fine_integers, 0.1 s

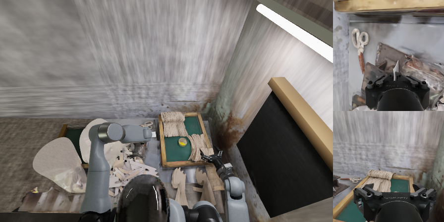R 425 -346 272, 93 25 -27, 26 -97 0, 102. L 595 134 75, 38 22 -90, -89 -16 -42, 8. Camera -69 -49 1231, 65 -3 -76, -2 -100 2
42510,-34559,27209,-23596,-3038,-17954,10180,59473,13403,7517,-21036,17037,-2281,793

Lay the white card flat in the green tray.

42510,-34559,27209,-23596,-3038,-17954,10180,59653,13476,7098,-21017,17020,-2323,776
